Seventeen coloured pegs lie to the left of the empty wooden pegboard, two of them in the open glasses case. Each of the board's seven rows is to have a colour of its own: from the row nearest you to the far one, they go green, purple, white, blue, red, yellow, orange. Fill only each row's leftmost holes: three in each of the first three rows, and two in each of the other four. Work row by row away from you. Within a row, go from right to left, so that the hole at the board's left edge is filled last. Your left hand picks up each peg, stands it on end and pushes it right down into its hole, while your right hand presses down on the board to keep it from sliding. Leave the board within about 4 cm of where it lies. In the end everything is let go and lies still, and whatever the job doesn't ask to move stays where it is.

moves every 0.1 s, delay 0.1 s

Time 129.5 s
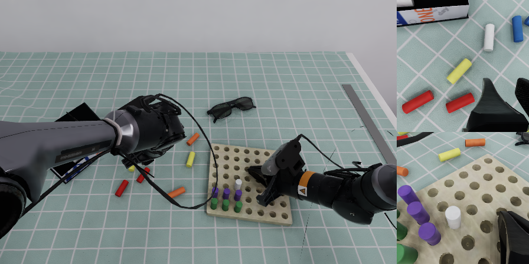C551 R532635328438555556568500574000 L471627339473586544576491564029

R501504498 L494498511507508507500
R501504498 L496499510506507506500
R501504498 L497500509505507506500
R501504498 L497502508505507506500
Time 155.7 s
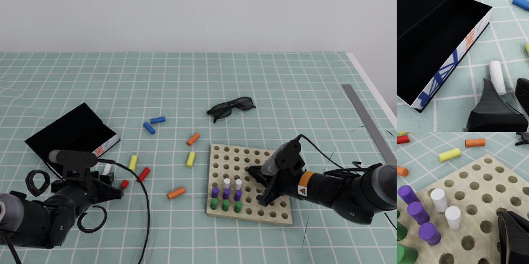C551 R532635328438555556568500574000 L446637325506566575600500492029

R501504498 L499502506
R501504498 L499498505
R501504498 L499498504
R501504498 L499498504501499501470
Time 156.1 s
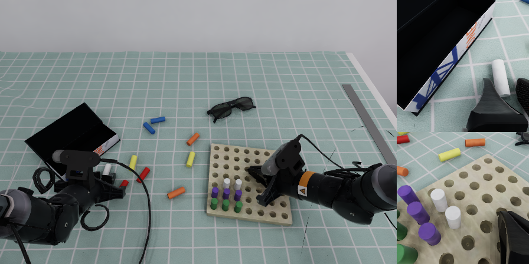C551 R532635328438555556568500574000 L447638326506567574600500492029

R501504498 L499498504501499501470
R501504498 L499498504501499501484
R501504498 L500499502500499500489
R501504498 L500500501500500500489
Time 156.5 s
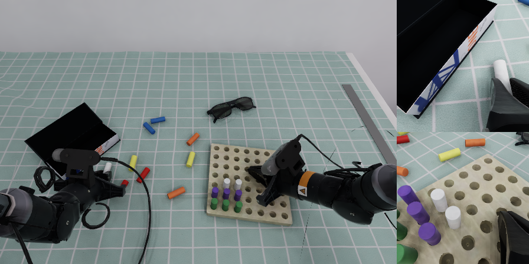C551 R532635328438555556568500574000 L446637327505566575600501493011

R501504498 L500500500500500500489
R501504498 L501493498500498497490
R501504498 L503486496500496494490
R501504498 L510483494498493487490
